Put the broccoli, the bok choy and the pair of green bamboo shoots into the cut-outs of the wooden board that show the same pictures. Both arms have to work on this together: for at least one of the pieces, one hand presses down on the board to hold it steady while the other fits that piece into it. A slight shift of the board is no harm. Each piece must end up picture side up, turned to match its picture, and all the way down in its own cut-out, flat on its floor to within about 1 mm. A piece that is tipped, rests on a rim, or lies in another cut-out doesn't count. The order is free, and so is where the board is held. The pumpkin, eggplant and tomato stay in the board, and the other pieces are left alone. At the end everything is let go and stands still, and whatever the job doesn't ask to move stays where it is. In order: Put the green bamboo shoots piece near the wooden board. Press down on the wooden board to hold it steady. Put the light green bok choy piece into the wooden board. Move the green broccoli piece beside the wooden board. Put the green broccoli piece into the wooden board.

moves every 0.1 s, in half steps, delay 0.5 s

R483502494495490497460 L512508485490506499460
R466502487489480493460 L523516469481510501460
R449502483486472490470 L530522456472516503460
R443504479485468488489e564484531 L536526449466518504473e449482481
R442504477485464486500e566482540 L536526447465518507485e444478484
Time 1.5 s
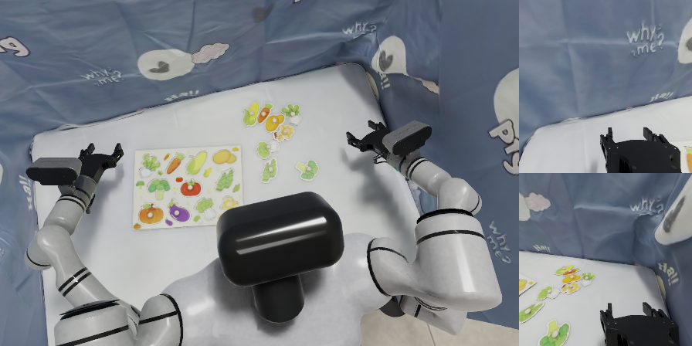C575 R569719339463561570588500547064e581675235 L402715327501557582600500499065e437678221

R450502479488464482500 L531526442466520510500
R445502480488466482500 L529530443467518508500
R441502479488466482500 L531528450469518507500
R443502479488464482500 L529530460475514508500
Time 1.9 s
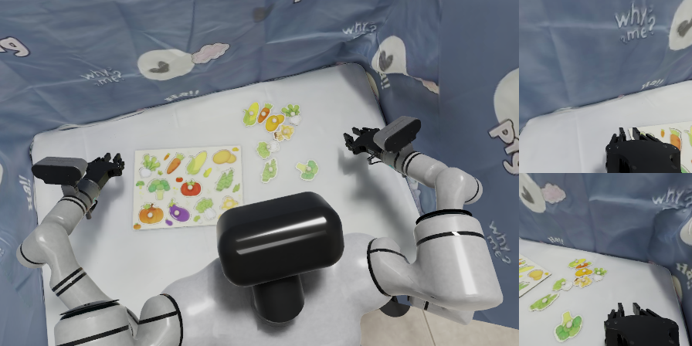C575 R561720336456568558581502559023e585674238 L408719320507569572600498492016e433677220

R443502479490464481500 L523534469480512507500
R445502482492466482500 L513534483489508503500
R441502481492466482500 L506534491
R443502481493466480500 L503520497
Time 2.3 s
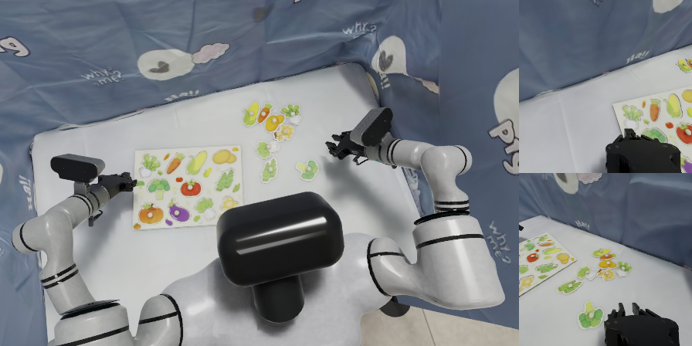C575 R549721331452578539564501577022e594672249 L416725309512584552598499479003e425674220

R443500481495464480500 L503508497e491496496
R443500481497464481500 Le486494497
R441502481497466479500
R441504481497468481500
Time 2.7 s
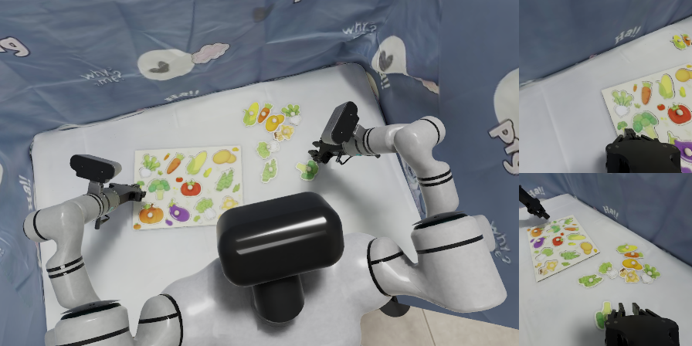C575 R535722326456588519541501591022e593671267 L419732303512590541596500472003e424673221

R448504485500472485500
R464502489501480490500
R473508491500486492500
R479514493500488492500
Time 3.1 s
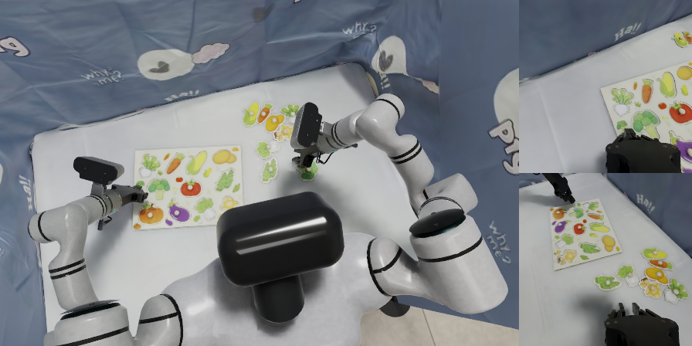C575 R525723322465593507520500598022e587669281 L420734303512590541596500472003e424673220

R480514491500490494500
R481510493499492496500
R486510497500494498500
R492510500e502492509
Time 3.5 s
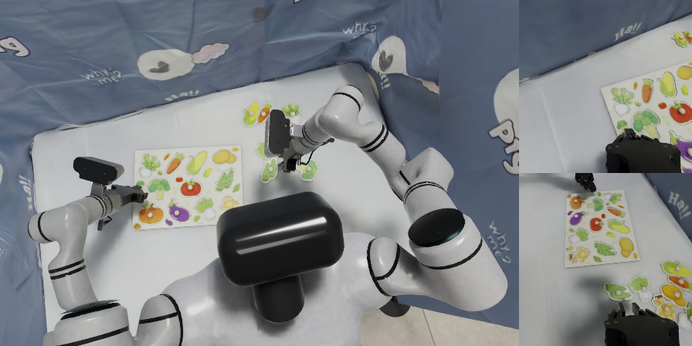C575 R517724319474596501503500600022e577666291 L420734303512590541596500472003e424673220

R496510499500498498500e504492509
R500510502
R496510501 Le490494499
R496508499500498500500 Le490494499
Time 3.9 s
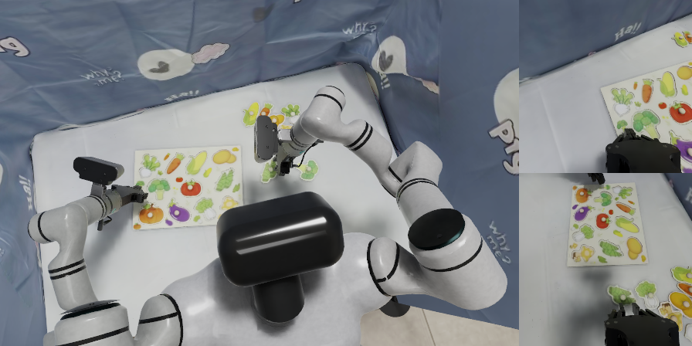C575 R513726317478598499497501600022e573665293 L420734303512590541596500472003e424673220

R498506500
R498502500
hold
hold
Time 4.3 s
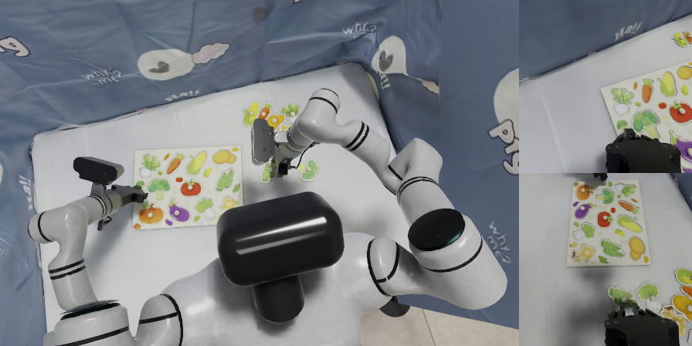C575 R513729317479598499495500600022e573665294 L420734303512590541596499472003e423673220

R490514498 L500504500
R486524497 L500508498498500501500
R485524496 L499510498
R490516498 L500506500
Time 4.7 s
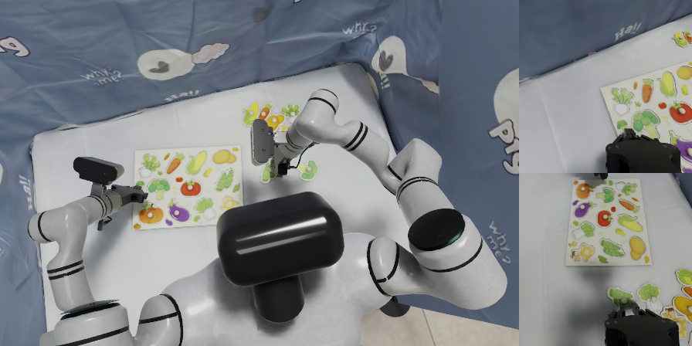C575 R512729317479598499495500600022e573665294 L420734303512590541596500472003e423672220

R494514499 L502508500
R496516499e504494507 L502508500
R496516499e504492509 L500510498498502500500
R499510504 L500508498
R499506504 L502504500
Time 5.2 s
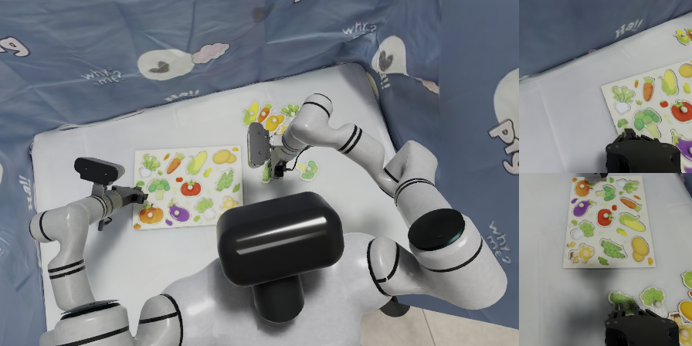C575 R510733317479598498494500600022e571666293 L419735302511591540596500473003e423672220

R500506502 L501504502
R500510502 L502508500
R498508500 L502506500
R500506498e504492509 L502506500
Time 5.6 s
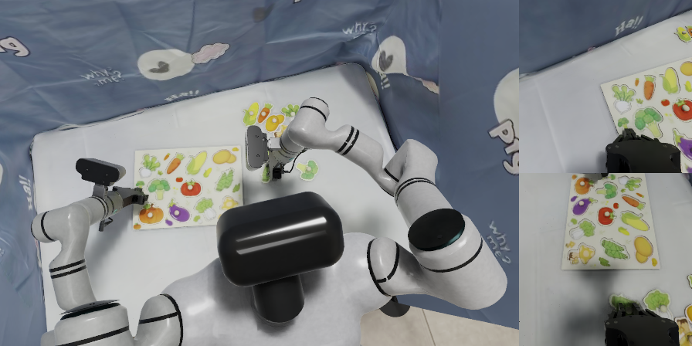C575 R509736316479598498494501600022e572665293 L420737302512591539596500472003e423673220

R500504498500500498478e504492509 L500504500
R500504498500500498478
R500502498500500500489
R500502500500500500489
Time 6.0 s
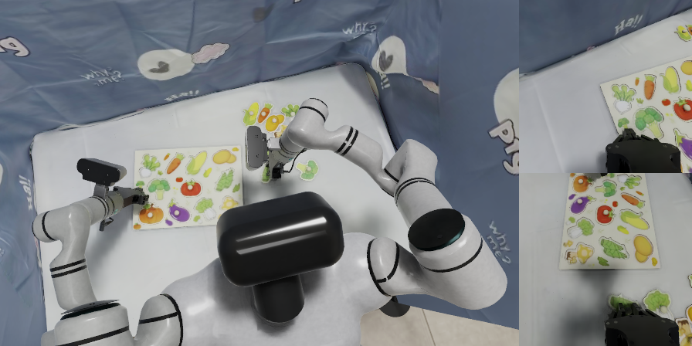C575 R509737317479598498494500600022e572665293 L420737302512591539596500471003e423673220

R500502500500500500489
hold
hold
hold
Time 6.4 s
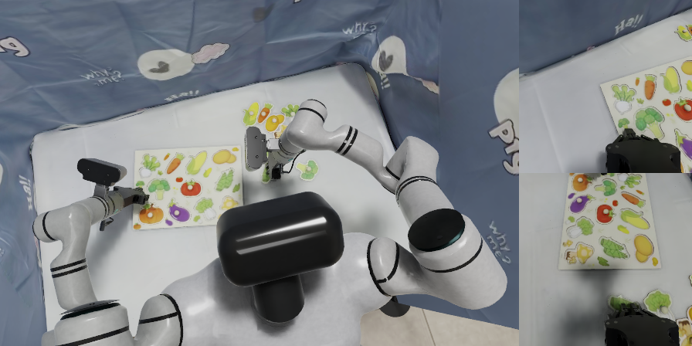C575 R509738317479598499495500600012e572664294 L420738302512591540596500471002e423673220

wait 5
R500484498 L502504499
R500468500 L502504499
R474458497500504500490 L502504499
R453458492500508498490 L500504498
R459472490 L500504498
R455486489501502502490 L503504497498500500505
R441492487500510500490e455488513 L503504497498500500505
R434492485500508500490e450482516 L503504497498500500505
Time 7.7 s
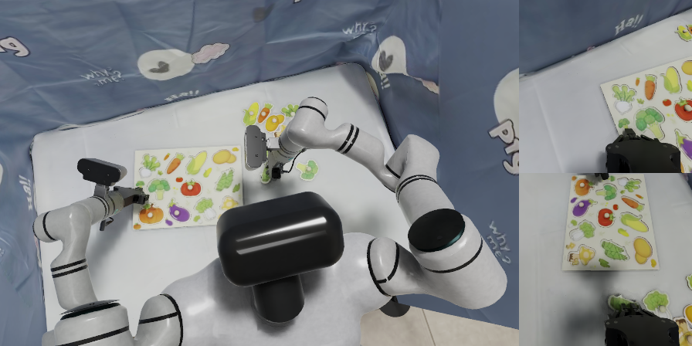C575 R508733316480598499497501600012e570663296 L419738302512591540596500471002e423673220

R434496485502506500490 L503504497498500500505
R436504484500508500490 L503504497498500500505
R440504483500506502490 L503504497498500500505
R465500491e480480513 L503504497498500500505
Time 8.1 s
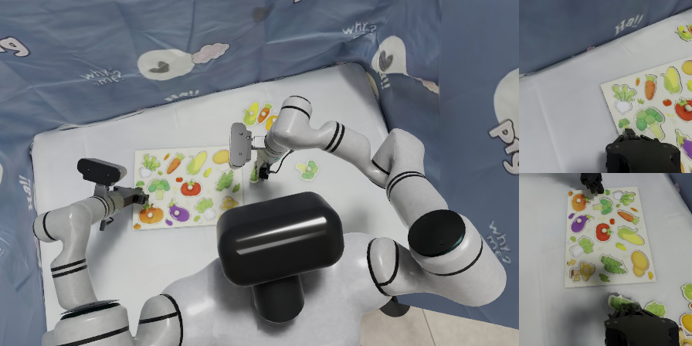C575 R499729314480598500502500600012e564662298 L419738303512591540596500471001e423673220

R472506495502502500490e487478517 L503504497498500500505
R477512502502504500490 L503504497498500500505
R476512498 L503504497498500500505
R479510493500502500490 L503504497498500500505
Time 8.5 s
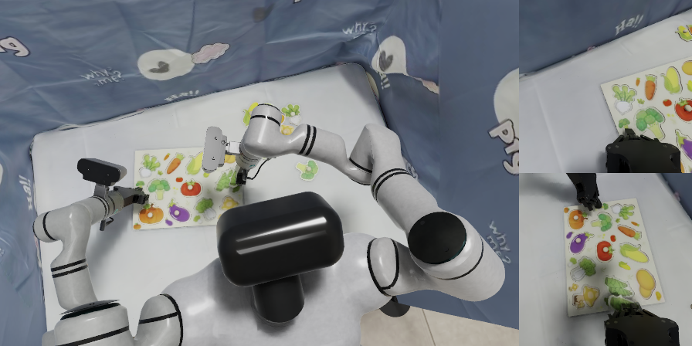C575 R487730311480598501508500600012e553660299 L419738303512591540596500472001e423673220

R483506496e487482511 L503504497498500500505e492496498
R488508497e496478515 L503504497498500500505e492496498
R497508505 L501502496498502500505
R501510504 L503502497498500500505
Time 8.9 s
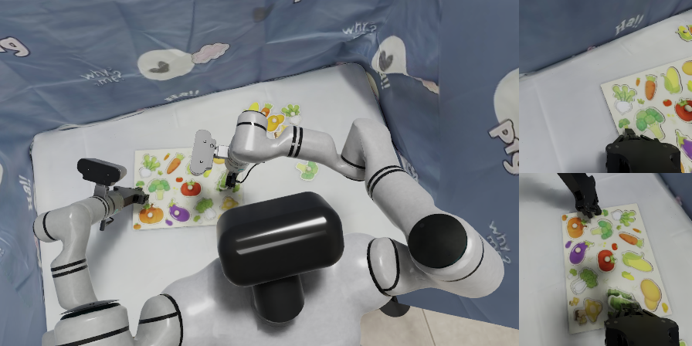C575 R481731310480598502511500599012e549657300 L419738303512591540596500472001e423673220

R500510502500502500490 L503504497498500500505
R498512500e499488510 L503504497500502500505
R499508498e501482513 L503502497500502500505
R499500506 L503502497498500500505
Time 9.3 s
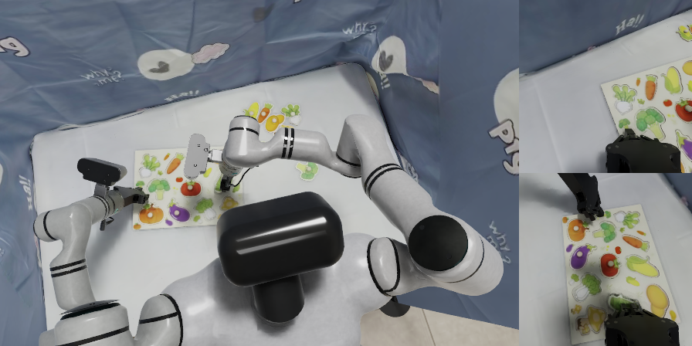C575 R478734309480598502511500599012e547655301 L419738303512591540596500472001e422672220

R500498506 L503504497498500500505
L503504497498500500505
L503502497498500500505
L503502497498500500505
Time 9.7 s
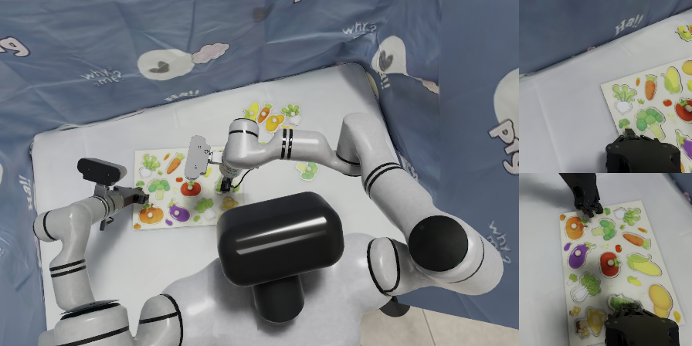C575 R478736309480598502512500599012e547654302 L419738303512591540596500471001e422672220

L503504497498500500505
L503504497498500500505
L503502497498500500505
L503502497498500500505
R500502500 L503504497498502500505
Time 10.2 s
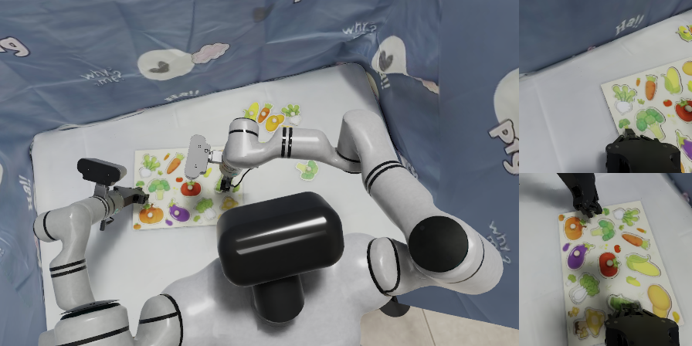C575 R478736309480598502512500599012e547653303 L419738303512591540596500472001e422672219

R500502502 L503504497498502500505
L501502496498500500506
R498502500e501484513 L503502497498500500506
R498502500e501482513 L503502497498500500506
R499502506 L501502496498500500505
R501504504 L501504496500500500505
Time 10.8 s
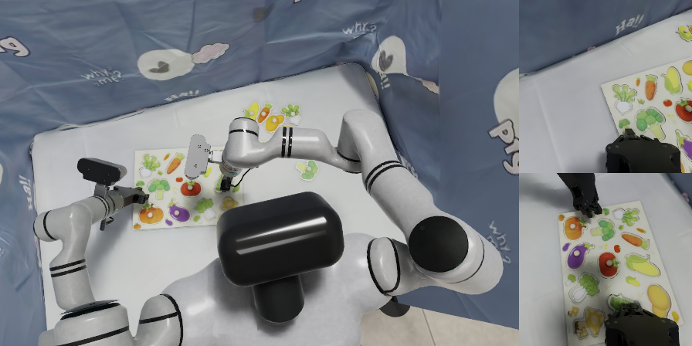C575 R478736310480598502512500599012e547653303 L419738303512591540596500472000e422672220

L503504497500500500505
R500504500 L503502497498500500505
Re500488508 L503502497498500500506
Re500488508 L501504496498502500506
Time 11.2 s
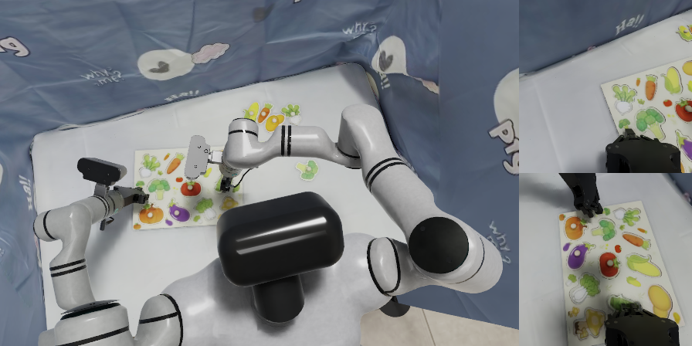C575 R478736309480598502512500599012e547651304 L419738303512591540596500472001e422672220

L501504496498500500505
L501504496498500500505
L501502496498500500505
L501502496498500500505
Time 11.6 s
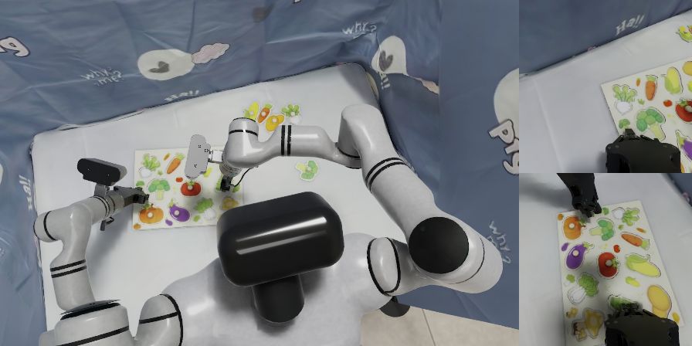C575 R478737310480598503512500599012e547650304 L419738303511591540596500472001e422672219

L501504496498500500505
L501504496498500500505
R500500500500500500514 L501504496498500500505
L501504496498500500505
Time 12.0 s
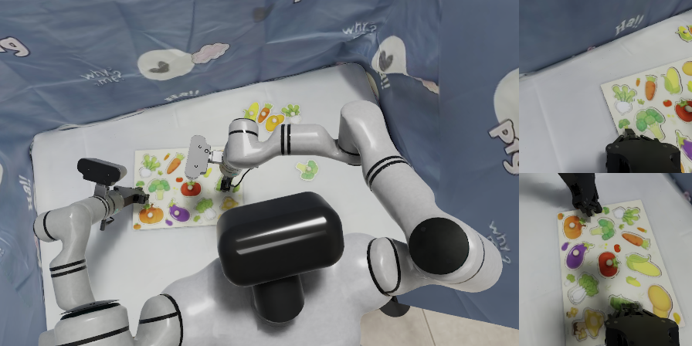C575 R478737310480598502512500599012e546649305 L420738303512591540596500472001e422672220

R500500500500500500508 L501504496498500500505
L501504496498500500505
R504482501 L501504496498500500505
R506462501e507470520 L501504496498500500505
R522456520502488500500e528464528 L501504496498500500505
R542464538502478500500 L501504496498500500506
R542476536500486500500 L501504496498500500506
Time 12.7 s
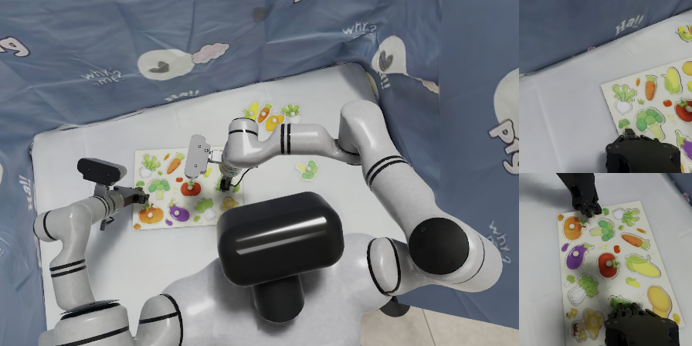C575 R478737310479598502512500599022e547648306 L420738303512591540596500472001e422672220

R544486536500484500500 L501504496498500500505
R552492538500476500500 L501504496498500500505
R558494548500478500500 L501504496498500500506
R534496529498490501500 L501504496498500500506
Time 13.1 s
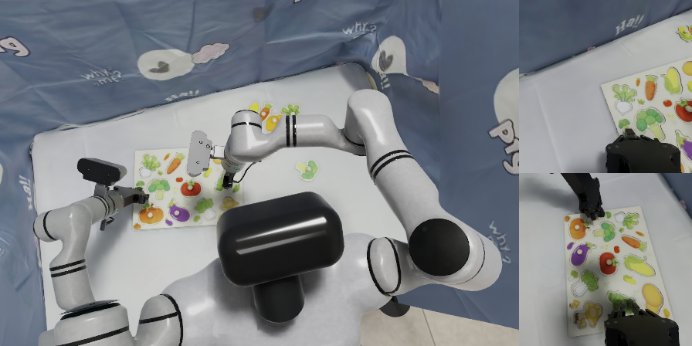C575 R482730313480598501503499600022e551644309 L419738303512591540596500472000e422672220

R534498529498490501500 L501504496498500500506
R543498534500478502500 L501504496498500500506
R553500543500482500500 L501504496498500500506
R531498524500490500500 L501504496498500500506
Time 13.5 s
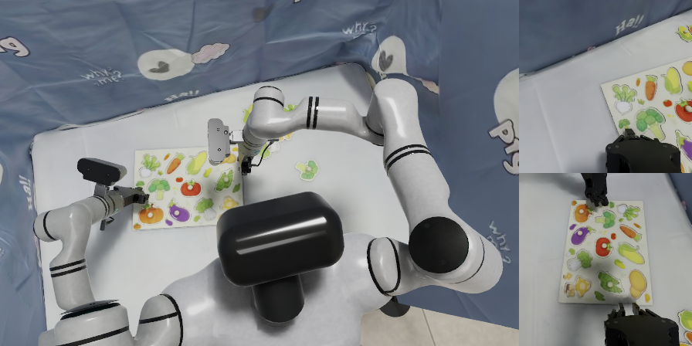C575 R493728321480598498486499599022e559641312 L419738303512591540596500472000e422672220

R524500519500492500500 L501504496498500500506
R525500517500488502500 L501504496498500500506
R526500521500492500500 L501504496498500500506
R519500515498494500500 L501504496498500500506
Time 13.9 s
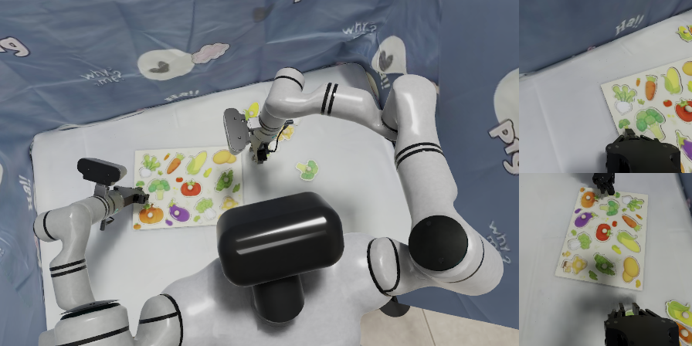C575 R500728326480598495476500597022e565640313 L419738303512591540596500472000e422672220

R516500510498494500500 L501504496498500500506
R507498506 L501504496498500500506
R505500505500498502500 L501504496498500500506
R505502505500496502500 L501504496498500500506
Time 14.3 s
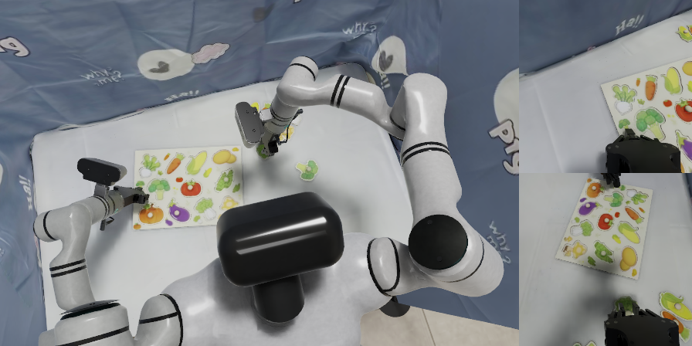C575 R505728331481598494468499595022e568639313 L419738303512591540596500472000e422672220

R509504506500496500500 L501504496498500500506
R507502506 L501504496498500500506
R507502506500496502500 L501504496498500500506
R505502505 L501504496498500500506
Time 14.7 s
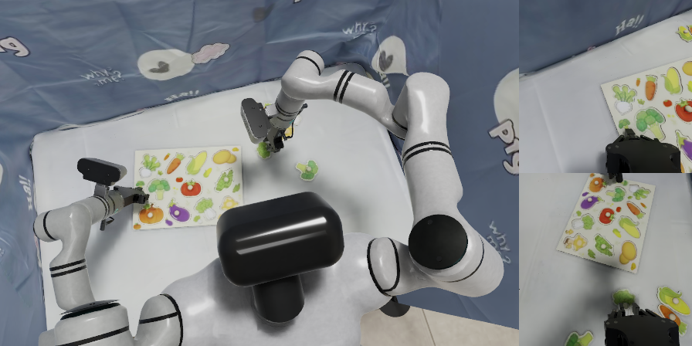C575 R508729333481598493464500593022e569639313 L419738303512591540596500472000e422672220

R501500504 L501504496498500500506
L501504496498500500506
L501504496498500500506
L501504496498500500506
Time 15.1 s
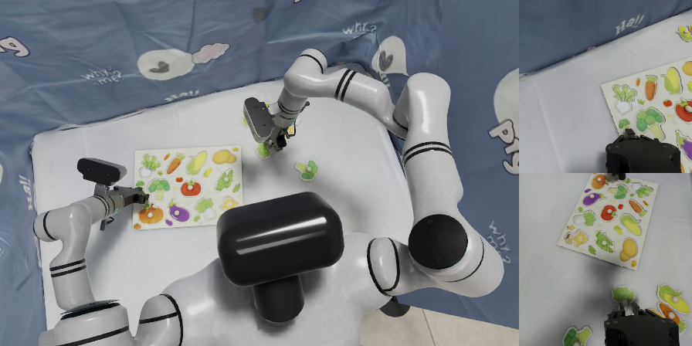C575 R510729334482598492462500592022e569639313 L419738303512591540596500472000e422672220

L501504496498500500506
L501504496498500500506
L501504496498500500505
L501504496498500500506
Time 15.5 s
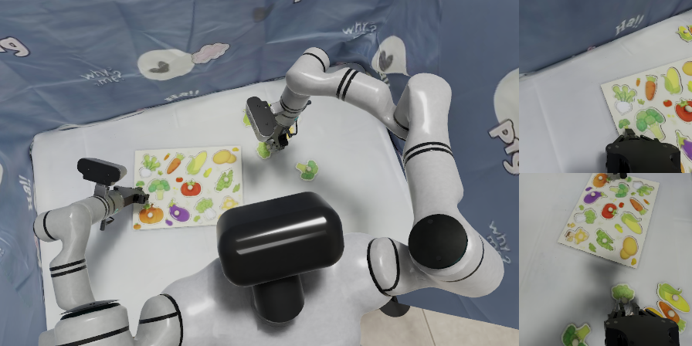C575 R511730335481598492461500592022e569639313 L419738303512591540596500472000e422672220

R495512497 L501504496498500500506
R489522495 L501504496498500500506
R488526491 L501504496498500500506
R492516492 L501504496498500500506
R493514494 L501504496498500500506
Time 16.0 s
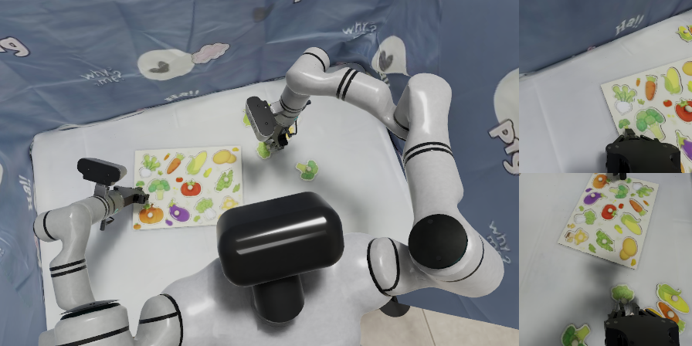C575 R511730335481598492461500592022e569639313 L419738303512591540596500472000e422672220

R497516497 L501504496498500500506
R497516495 L501504496498500500506
R497514495 L501504496498500500506
R499510498 L501504496498500500506
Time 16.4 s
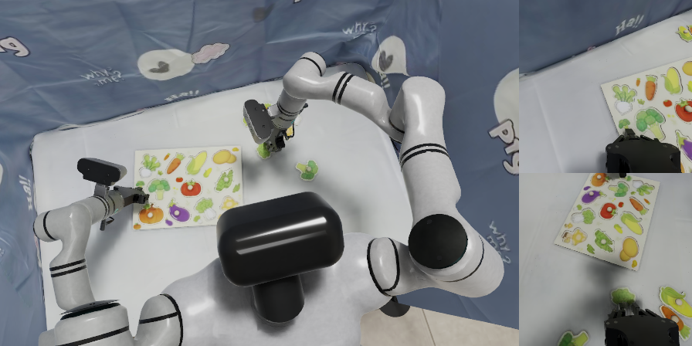C575 R509733334480598492461500592022e568641312 L419738303512591540596500472000e422672220

R499510498 L501504496498500500506
R499512498 L501504496498500500506
R499510496 L501504496498500500506
R501508496 L501504496498500500506
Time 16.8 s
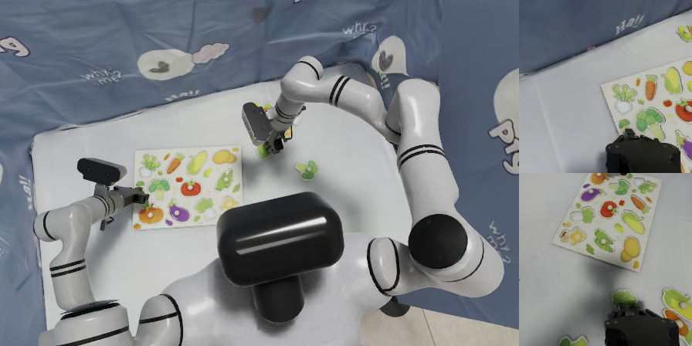C575 R508736334480598492461500592022e566642312 L419738303512591540596500472000e422672220

R500506498500498498478 L501504496498500500506
R500504498500498498478 L501504496498500500506
R501502496500498498488 L501504496498500500506
R501502496500498498489 L501504496498500500506
